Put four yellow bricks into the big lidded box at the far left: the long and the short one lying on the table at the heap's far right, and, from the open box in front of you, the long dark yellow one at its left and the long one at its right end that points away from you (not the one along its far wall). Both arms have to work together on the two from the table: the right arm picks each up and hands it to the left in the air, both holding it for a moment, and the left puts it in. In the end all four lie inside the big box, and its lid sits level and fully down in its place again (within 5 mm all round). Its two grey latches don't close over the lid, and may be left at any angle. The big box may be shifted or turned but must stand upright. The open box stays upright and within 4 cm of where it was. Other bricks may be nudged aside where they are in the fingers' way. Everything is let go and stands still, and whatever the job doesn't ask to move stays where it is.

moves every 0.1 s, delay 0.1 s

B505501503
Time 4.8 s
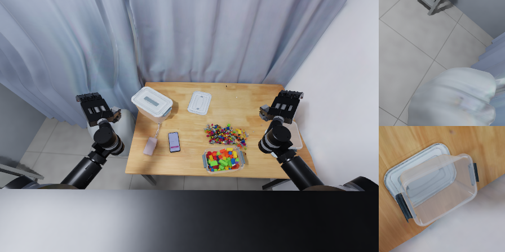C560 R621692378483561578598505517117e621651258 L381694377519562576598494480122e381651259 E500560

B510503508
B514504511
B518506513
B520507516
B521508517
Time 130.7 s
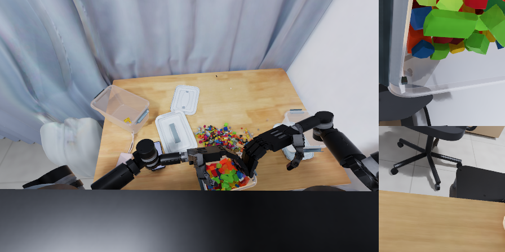C559 R599680303475488404438578507114e647632283 L533680288561462430431432477114e405648264 E500559

R499499500501500498500
R499498500501500498500
R499498500500500498500
R499499500500500498500
R499498500 L501500500
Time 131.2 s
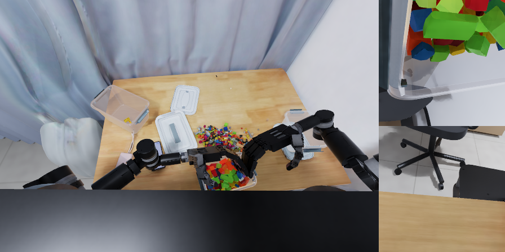C559 R598679302475490404441580507114e649632282 L533681288561462430431431477113e405648264 E500559

R499498500501500498500
R499498500
R500498499501500498500 L501499500
R499498499
R499498500501500498500 L501499500
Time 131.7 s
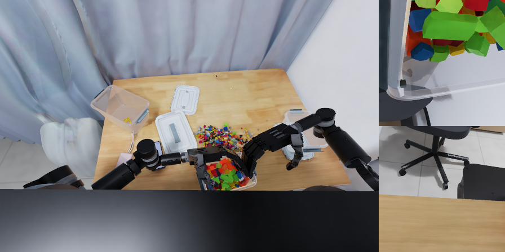C559 R598678302474492404444582508114e651632280 L533681288561462430431431477113e405648264 E500559

L501500500
R499499500501500498500 L501500500
R499498500
R499498500501500498500 L501499500
R499498500
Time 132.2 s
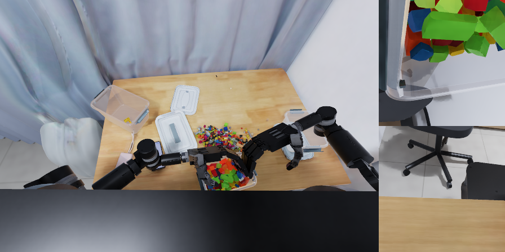C559 R597677302474494404447584509114e652632279 L533681288561462430431431476113e406648264 E500559

R499498500500500499500 L501499500
R499498500500500498500 L502499500
R499499500501500498500
R499499500501500498500
hold
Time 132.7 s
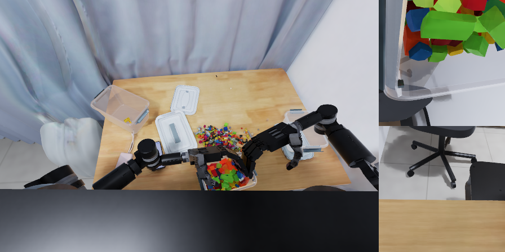C559 R597676302474496404450586510114e654631279 L534681288561462430431431476113e406648264 E500559

hold
hold
hold
R501497500 L501496500
R501494501 L502493500
R501493501 L502493500
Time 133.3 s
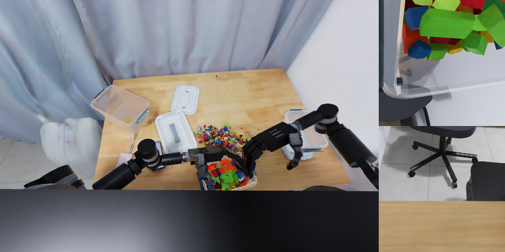C559 R597674302474496404451586510114e654631279 L534680288561462430431431477113e406648265 E500559

R501493501 L502493500
R501497501 L501495500
hold
hold
hold
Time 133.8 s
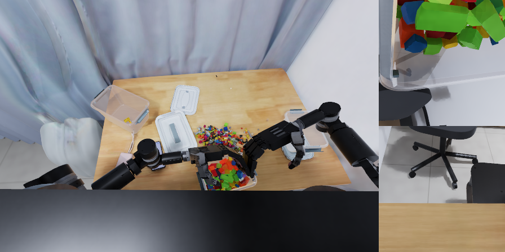C559 R597672302474496404451586510114e655630279 L534678289561463430431431476113e405648265 E500559

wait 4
R500497500 L500497500
R500494500 L500494500
R500492500 L501491500
R500491500 L501490500
R500489501 L500488500
R499486501 L500486500
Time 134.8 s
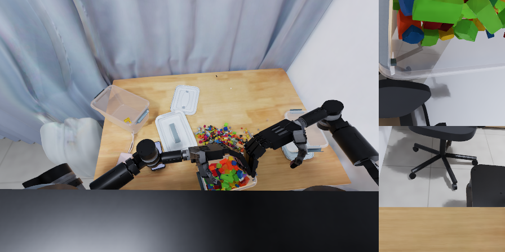C559 R597668302474496404451586510114e656630279 L535674289561462431431431477113e403648266 E500559

R500486500 L500485500
R500486500 L500485500e499502496
R500487501 L500487500e501502493
R500489501 L501488500
R500494500 L500493500
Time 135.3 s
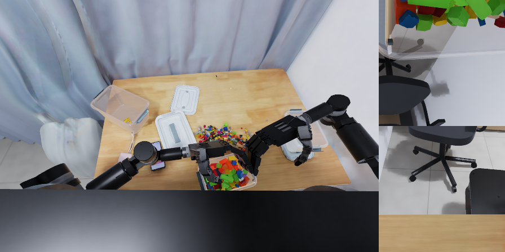C559 R597661302474496404451587510114e658628279 L534666289561462430431431477113e402648266 E500559

hold
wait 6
B500500505
B500501511
B501502516
B502503518
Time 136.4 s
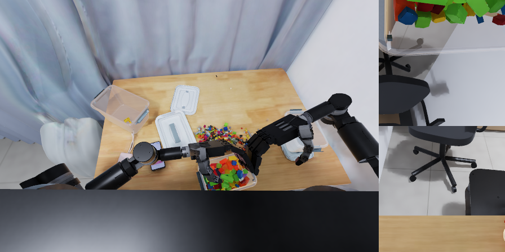C559 R597660302474496404451586510114e658628280 L534665289561462431431431476113e401648266 E500559

B502503521
B503504522
B503504523
B504505524
B504505524
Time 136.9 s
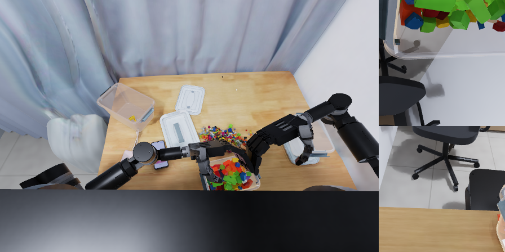C560 R595660302474496403451586509114e657628280 L533666289562462431431431476113e400649265 E500559

B504505524
B504505524
B504504524
B504504524
B504504524
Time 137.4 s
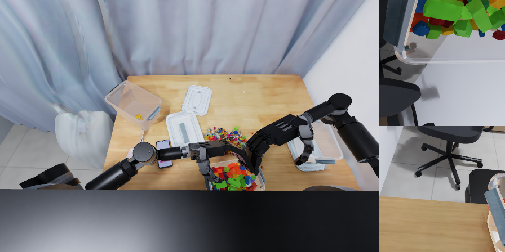C560 R599658303475496403450586509114e660626281 L536663289562462431431431476113e403646264 E500559

B505504524
B505505524
B505505524
B504505524
B504505524
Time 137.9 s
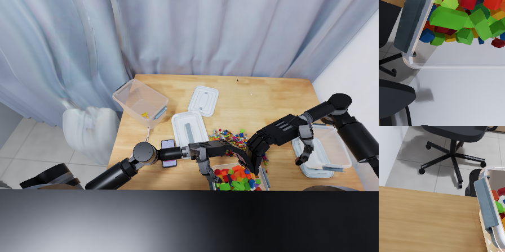C560 R596659303476496403450586509114e657627281 L533665288562462432432431475113e400648263 E500559

B504504524
B504504524
B504504524
B504503519
B503503513
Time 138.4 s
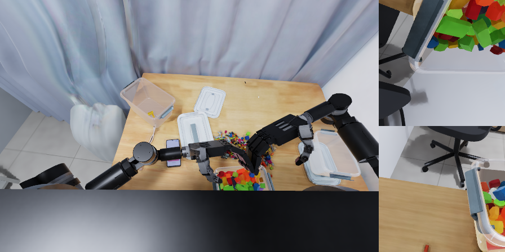C559 R597660300476496403450586509114e658628277 L534665285563462432432431475113e402648260 E500560

B503502508
B502502505
hold
hold
hold
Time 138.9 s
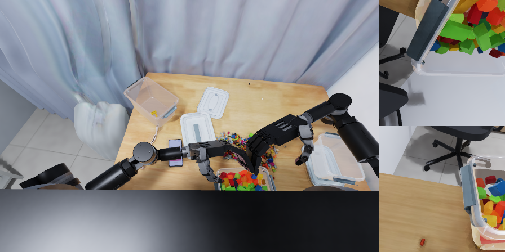C559 R597660299475496403450586509114e658628277 L534665285562462431431431475113e401648260 E500560

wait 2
R493500499 L495499498
R487500498 L488499497
R482501497 L482500495
R478501496 L479499494500499500500
R476500495 L477499494
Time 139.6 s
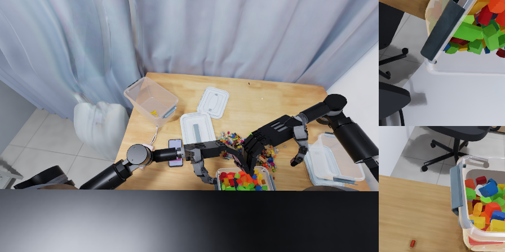C559 R591660298475496403451587509114e656629277 L528665283563463431432431475113e396650258 E500560

R474500495 L475500493
R473500494 L474499493
R473500494500499500500 L474499493e478503485
R474500495 L474499493e478502484
R473500495 L474499494499499500500
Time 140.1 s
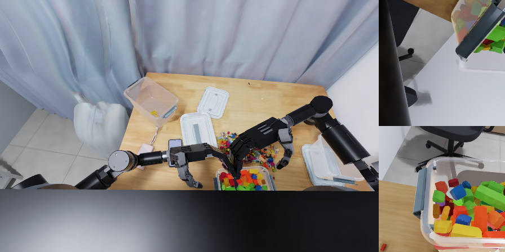C559 R577660295476496403451587508114e651632277 L514665280563463432432431474114e383651252 E500560

R473500495e481508501 L474500493
R473500494501499501500e480508501 L474500493
R473499494 L474499493
R473499495 L474499493500499500500
R473500495 L474500494
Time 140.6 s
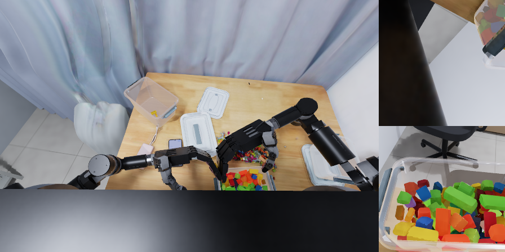C559 R562659292476496403450586509114e642636278 L500664276564462433432431474114e371651245 E500560

R474500494500499500500 L474501493
R475503495 L475503493
R476506495 L476505494
R478509495 L479509495500499500500
R479512496 L481512495
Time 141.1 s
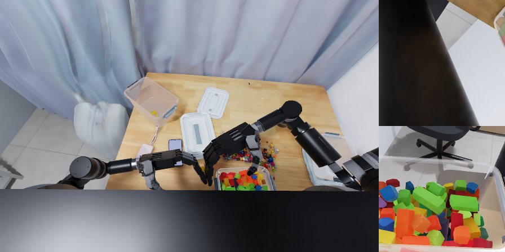C559 R548661289477496403450586508114e634638279 L486666273564463433432431473114e360649239 E500560

R481515497500499500500e480506497 L482514495
R483517497e480506497 L483516496
R485518497 L487518496
R489519497 L490519497
R493521498 L494521498
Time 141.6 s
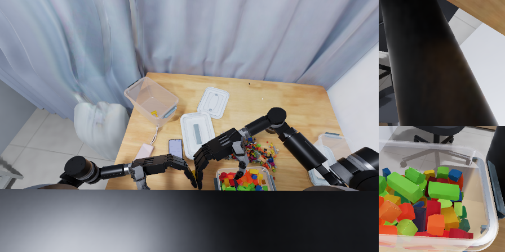C559 R539672287478497402450586508114e625641277 L477677270564463433432431473114e357648233 E500560

R496523499 L497522499
R498523500 L499523499e506502500
R499524500 L500524499
R499524499 L500523499
R499524499 L501523500
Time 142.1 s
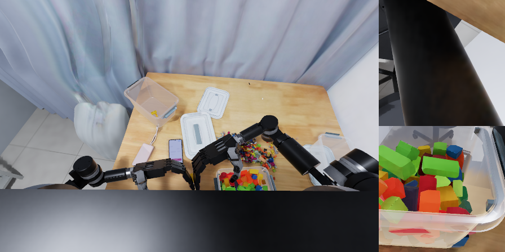C559 R538684287478497402450586508114e621642276 L476689270564463433433431473114e361649233 E500560

R499522500 L501522500
R499520500 L501520500
R499517500 L501516500
R499513500 L501512500
R499506500 L501506500
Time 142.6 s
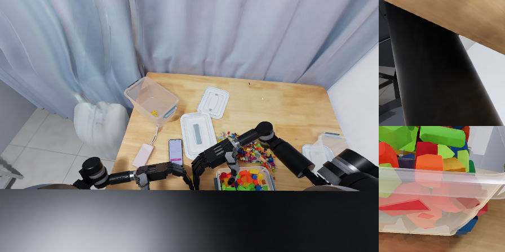C559 R538695287478496403450586508114e617643275 L476700270565463433433431473114e366651234 E500560

hold
hold
hold
R500503500 L501502500
R500506500 L501505500
R499507500 L500506500
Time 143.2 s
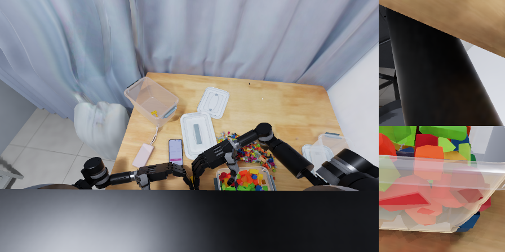C559 R538697287478496403450586508114e616643275 L476702270565463433433431473114e368651235 E500560

R499508500 L500507500
R500506500 L501505500
R500504500 L501503500
R500502501500500500496 L500502499
R501500501 L499500499
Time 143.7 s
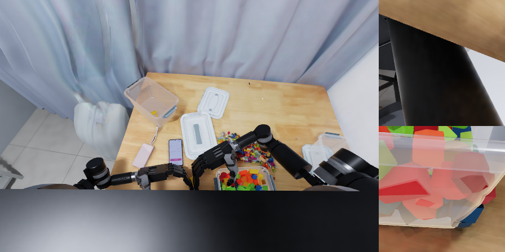C559 R538700287478496403450586508113e614643275 L476705270564463433432431473114e370652236 E500560

R502500501500500500495 L498499499500499500492
R502500501 L498500499500499500493
R504498501 L496498499
R505496502 L494496499
R504488502 L492489497
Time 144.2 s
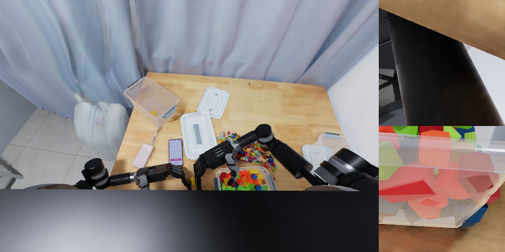C559 R539700287478496403450586508106e616643275 L474704270565462434432432473107e368651235 E500560

R503480501 L491481497
R503473501 L491480497504501500500
R502468501 L492480497508503500500
R502463502 L495484499515505500490
R502458502 L498489500522506499490
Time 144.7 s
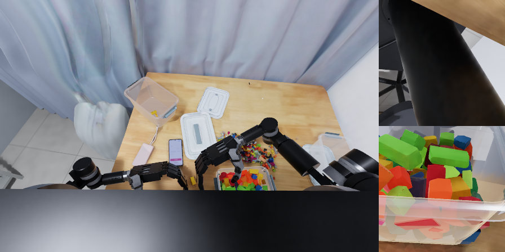C559 R540685287478496403450586507106e622642275 L470694268562469428431435468101e360649232 E500560

R505460501 L502492502523507499495
R507464501502499501500e505498502 L505495504524507499493
R515479500503497503500e506500497 L515504513526507499493
R522491498504496505500 L524512520527508499492
R526496496504496505500 L528515522527509499493
